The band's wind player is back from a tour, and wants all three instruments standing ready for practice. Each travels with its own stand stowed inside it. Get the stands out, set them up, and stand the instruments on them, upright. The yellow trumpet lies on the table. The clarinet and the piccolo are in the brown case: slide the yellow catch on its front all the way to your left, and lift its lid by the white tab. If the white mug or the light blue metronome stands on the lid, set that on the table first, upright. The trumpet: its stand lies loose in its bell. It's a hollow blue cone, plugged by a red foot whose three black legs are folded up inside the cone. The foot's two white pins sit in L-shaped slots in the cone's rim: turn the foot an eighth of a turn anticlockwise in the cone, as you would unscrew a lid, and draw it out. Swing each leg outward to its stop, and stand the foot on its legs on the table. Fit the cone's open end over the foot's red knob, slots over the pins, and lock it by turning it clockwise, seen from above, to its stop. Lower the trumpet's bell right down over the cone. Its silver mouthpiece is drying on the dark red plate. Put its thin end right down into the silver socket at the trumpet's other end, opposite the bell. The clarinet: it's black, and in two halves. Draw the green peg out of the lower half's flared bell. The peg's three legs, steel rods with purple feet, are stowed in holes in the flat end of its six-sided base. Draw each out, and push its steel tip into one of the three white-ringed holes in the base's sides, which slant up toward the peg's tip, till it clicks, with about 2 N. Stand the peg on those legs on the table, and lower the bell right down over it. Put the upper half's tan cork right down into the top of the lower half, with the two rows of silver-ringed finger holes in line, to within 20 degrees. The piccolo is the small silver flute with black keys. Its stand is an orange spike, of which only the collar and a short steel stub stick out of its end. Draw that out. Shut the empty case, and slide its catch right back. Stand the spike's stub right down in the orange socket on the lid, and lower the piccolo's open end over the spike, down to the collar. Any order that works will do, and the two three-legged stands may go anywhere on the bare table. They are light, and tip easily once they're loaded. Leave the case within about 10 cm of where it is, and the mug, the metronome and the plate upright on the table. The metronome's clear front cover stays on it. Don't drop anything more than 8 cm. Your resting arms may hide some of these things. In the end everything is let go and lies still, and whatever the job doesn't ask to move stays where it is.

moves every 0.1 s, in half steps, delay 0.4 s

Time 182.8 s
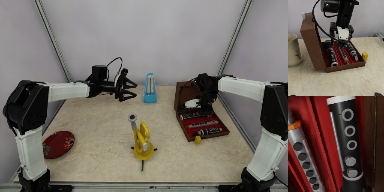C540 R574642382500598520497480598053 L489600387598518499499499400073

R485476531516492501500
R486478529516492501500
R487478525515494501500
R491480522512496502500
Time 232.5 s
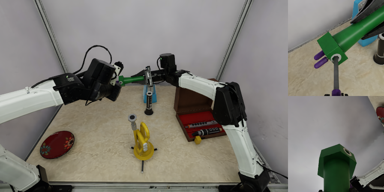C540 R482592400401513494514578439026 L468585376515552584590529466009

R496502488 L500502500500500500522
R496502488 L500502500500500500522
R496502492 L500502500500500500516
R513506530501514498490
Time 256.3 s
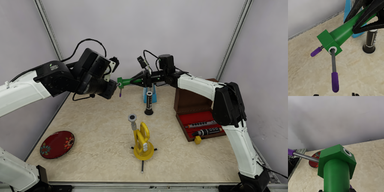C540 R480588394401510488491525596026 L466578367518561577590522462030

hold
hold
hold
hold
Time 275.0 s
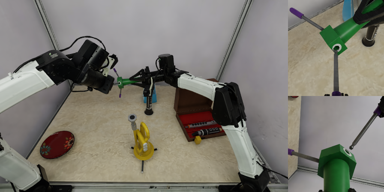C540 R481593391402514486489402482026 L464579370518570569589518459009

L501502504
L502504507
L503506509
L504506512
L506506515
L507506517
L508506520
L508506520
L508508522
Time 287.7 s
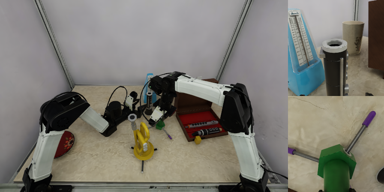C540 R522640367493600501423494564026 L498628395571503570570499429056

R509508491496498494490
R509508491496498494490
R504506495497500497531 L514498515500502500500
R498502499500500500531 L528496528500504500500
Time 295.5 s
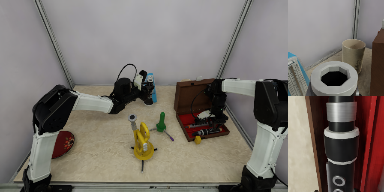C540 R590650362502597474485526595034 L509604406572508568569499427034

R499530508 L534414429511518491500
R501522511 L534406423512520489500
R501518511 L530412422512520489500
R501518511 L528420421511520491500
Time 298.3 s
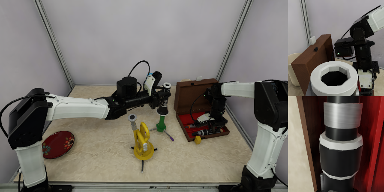C540 R590654361502597475485525596031 L525588370590508542542499409034

R499518508 L504498495506502494500
R497518508 L504498495506502494500
R497518508 L503498497
R497518508
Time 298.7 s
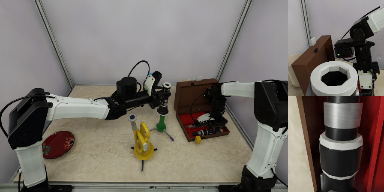C540 R590654361502597475485525596031 L525588370590507542542499409034

R499518508
R499518508 L501504503
R499518508 L499504502
R499518508 L499504502
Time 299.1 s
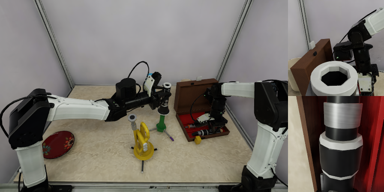C540 R590654361502597475485525596031 L525588369591503541541501409034

R499518508
R499518508
R497514509
R498510512
R496506513
R493502515502498501490
R492502516
R494504519
R496504518
R496502520
R496502520502498501514
R496502520
R496504518
R497506508500498500489
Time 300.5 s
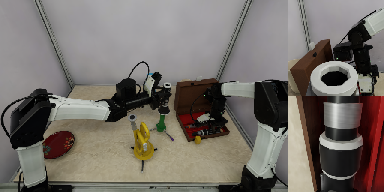C540 R590654361502597475486525596031 L525588369591502541541501409034

R497504501500498500489
R497504501500498500492
R497504503
R498504506
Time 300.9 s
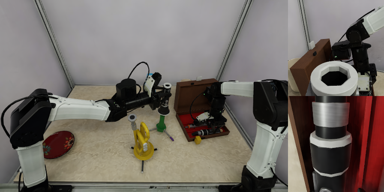C540 R590654363502597476486524596040 L525588369591503541541501409034

R499504504
R497506503
R497510501
R497514501
R498518499
R498518499
R498518499
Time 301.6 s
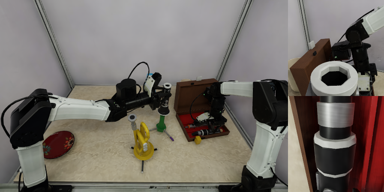C540 R590654363503597475485525596033 L525588369591503541541501409034

R498516499
R498518499
R498518499501500503487
R498518499501500503487
R499518504504500501492
R498518506504500501494
R498518506504500501494
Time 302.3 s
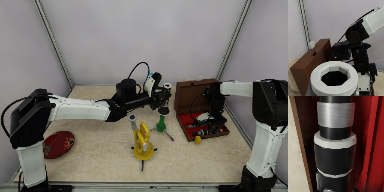C540 R590654362503597475485525596031 L525588369591503541541501409034

R498518506504500501494
R498518506504500501504
R498518506
R498518506
R498518506
R498518506
R498518506
R498518506
R498518506
R498518506
R498518506
R498518506
R498518506
R498512506
R498508506
R497506509504496501500
R497506514504494501500
R497506516504492501500
R496504520504490501500
R496506520504492501500
R496506518506494502500
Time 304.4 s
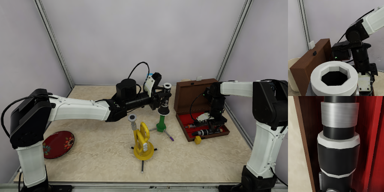C540 R590654362503597474485526595027 L525588369591503541541501409034

R497506516505496504500
R497506516507498504500
R497506516507498504500
R497506516507498504500
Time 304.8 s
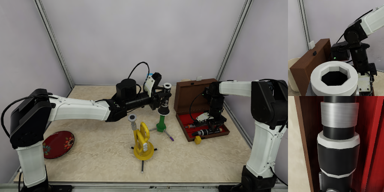C540 R590653363504596473482527595027 L525588369591503541541501409034

R497506516507498504500
R497506516507498504500
R497506516507498504514
R497506516507498504512
R497504514505498504509
R498502506
R498502506
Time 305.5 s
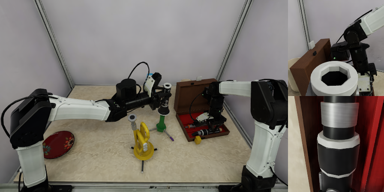C540 R590654363504596473481527594029 L525588369591503541541501409034

R498502506
R498502506
R498502506
R498502506
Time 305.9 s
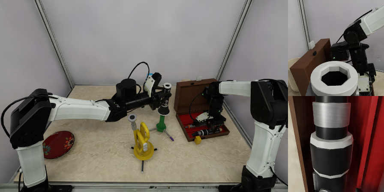C540 R590654364504597475480526595039 L525588369591503541541501409034

R498502506
R498502506
R498502506
R498502506504502501481
R498502506504502501481
R499504510506502502488
R497504516508502503493
R497504516508502503493
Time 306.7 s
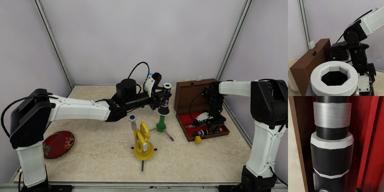C540 R590654363504596474480526594035 L525588369591503541541501409034

R497504514508502503493
R497504514508502503490
R497504516508502503490
R497498516508502503490
R497494516508502503504
R497494516508502503500
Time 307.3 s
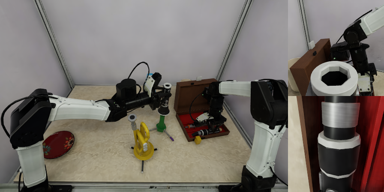C540 R590654363504596473480527594027 L525588369591503541541501409034

R497494516508502503490
R497494516508502503490
R497494516508502503490
R498494512506502502504
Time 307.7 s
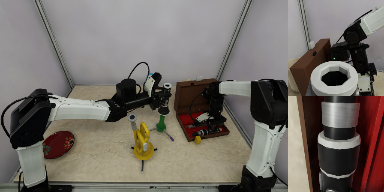C540 R590654363504596473480527594027 L525588369591503541541501409034

R498494506
R500494500499502502490
R499496496
R500496494497502501514
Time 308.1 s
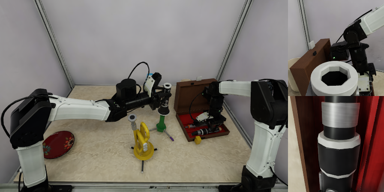C540 R590654365504597476480525595027 L525588369591503541541501409034

R498496493497500501512
R500496494497500501509
R503496486
R503496486
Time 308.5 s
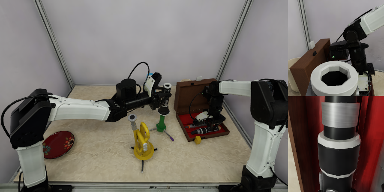C540 R589654365503597477480523595028 L525588369591503541541501409034

R503496486
R503496486
R504496487
R504496489
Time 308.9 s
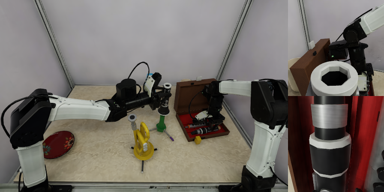C540 R589654367502598479480521596038 L525588369591503541541501409034

R503496491
R504498493
R503498497
hold
hold
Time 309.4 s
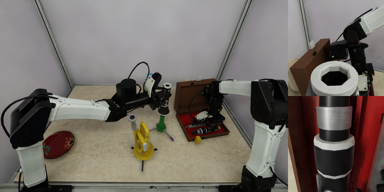C540 R589653366502597477480523595038 L525588369591503541541501409034

hold
hold
R504504501506502500500
R504508499510506501500
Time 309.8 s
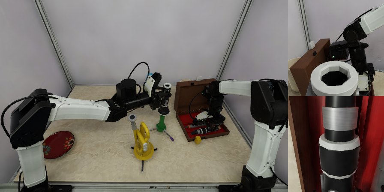C540 R589653365502597476480524595038 L525588369591503541541501409034

R504514499515506505500
R503516499519508506500
R502520507522510509500
R499522510524510510500
R494518511518508510500
R492514512512506508500
R492508512508506507500
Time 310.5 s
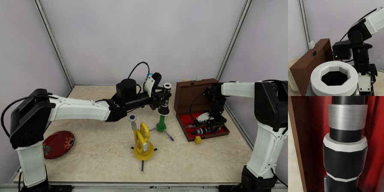C540 R590654364501598481481519596038 L525588369591503541541501409034

R493508508507506504500
R494508504505506504500
R495508503503506503500
R496504501503504503482
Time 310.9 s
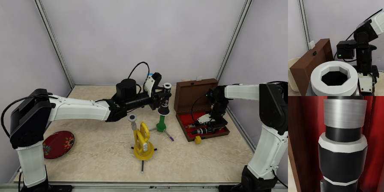C540 R590656365498599488482512598038 L525588369591503541541501409034

R497502503503504503482
R498502499501502503489
R498502499499502502490
R497502497497500501490
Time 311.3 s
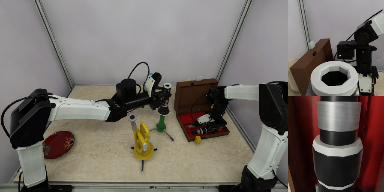C540 R589657365497599489483510598032 L525588369591503541541501409034

R499502497497500501490
hold
hold
hold
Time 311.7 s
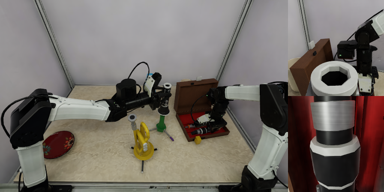C540 R589657365497599490484510598031 L525588369591503541541501409034

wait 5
R498474499 L500512500
R499446497 L497526501498498499500
R497422497499502502490 L496540505
R497404501503504503490 L493558508
R488418504510514514490 L495574509497498503500
R482440504515524526490 L497580508494498504500
R469462504520538542490 L498574506497498503500
R457476509524546554490 L496564505
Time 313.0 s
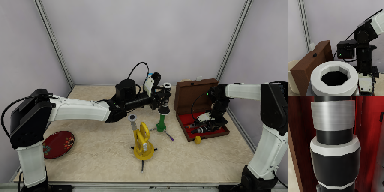C540 R588651365494599489484510598031 L525589369591501541541502409034

R448478512527550564490 L494546504
R441470527536552569490 L495532503
R441458537541552573490 L494522504
R442450542544550576490 L496520505
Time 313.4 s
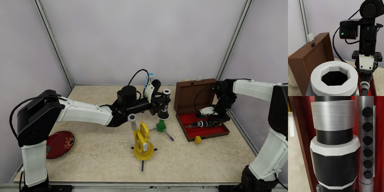C540 R586645365480598495496504600031 L525597369591503541541501409034

R446440543547548579490 L496524505
R448432544549544580490 L496526505494498504500
R456420538551540582490 L497526503494498504500
R462406538554536585490 L497524503496500505500
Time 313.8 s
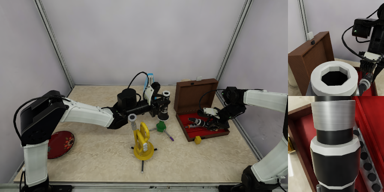C540 R578643364450585517526496596031 L525599369591501541541501409034

R472390533554530585490 L497516503
R478378527552526583490 L497508503
R486374523549516569490
R491376516544510557490
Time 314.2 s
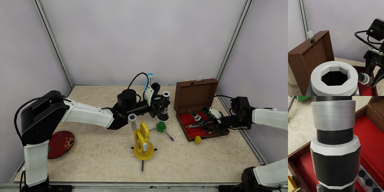C540 R573639364432559543551496586031 L525601369591503541541501409034

R495394515538504538490
R497416514533502522490
R497434514528500509490
R500452513523502501490
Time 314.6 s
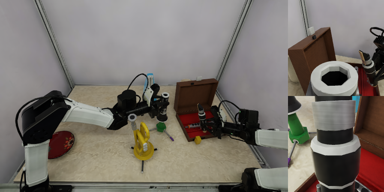C540 R571630365425528559563507577030 L524602370591503542542501409034

R501464509519502500490
R501470509518502497490
R501474509516502497490
R502482507511502497490
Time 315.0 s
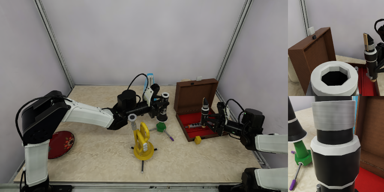C540 R571623365423516561563508577030 L524602370591503542542501409034

R502488507509502499490
R503492505505502497490 L501496498
R503498505 L501496498
R503504503 L501496498
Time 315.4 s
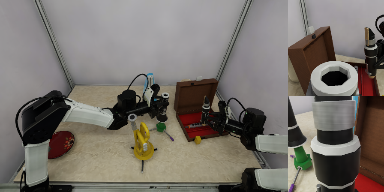C540 R571620366423513562563504577030 L524602370591504542542501409034

R503504503 L501496498
R501504503 L501496498
R501504503
R501504503
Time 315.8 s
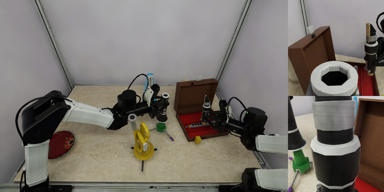C540 R571619366423511563563502577030 L525602370591504542542501409034

R503502503
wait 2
R499496502
R499496502
R499494502
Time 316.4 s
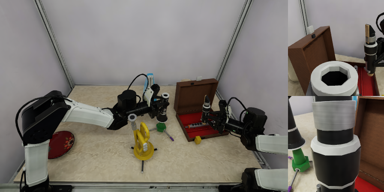C540 R571620366423512563564503577030 L525602370591504542542501409034

R501494503
R501494503
R499496502
R499496502
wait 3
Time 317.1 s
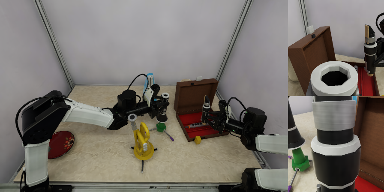C540 R571620366423513563564503577030 L525602370591504542542501409034

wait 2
L503502499499500497500
L505508497
L506512496
L505518497
L505524497
L507526498
L507530498
L509538499
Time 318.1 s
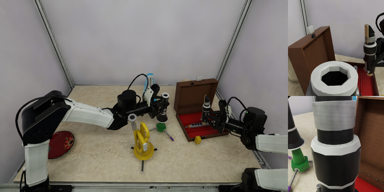C540 R571619367423512563564502577030 L524603369591504542542500409034

L509542499
L509546499
L509546499
L509542499
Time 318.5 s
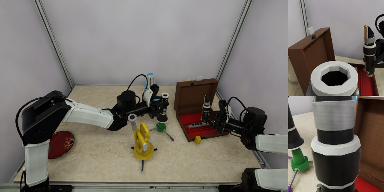C540 R571619367423512563564502577030 L524602369591502542542500409034

L509542499
L507542498
L507542498
L506542502
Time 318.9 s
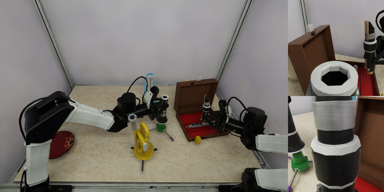C540 R571619367423512563564502577030 L524606369591503542542500409034

L505544504497500501500
L503544503
L503544503
L503544503
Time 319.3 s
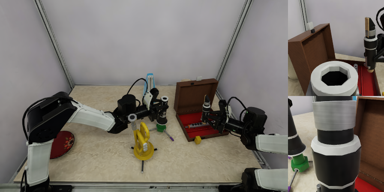C540 R571619367423512563564502577030 L524608369591502542542500409034

L503542503
L503544503
L504544501
L504542501
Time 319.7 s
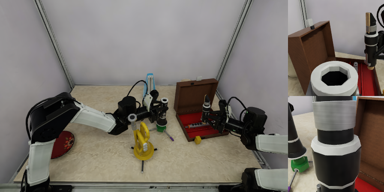C540 R571619367423512563564502577030 L524610369591502542542500409034

L504544501
L503544503
L503542503
L501536503
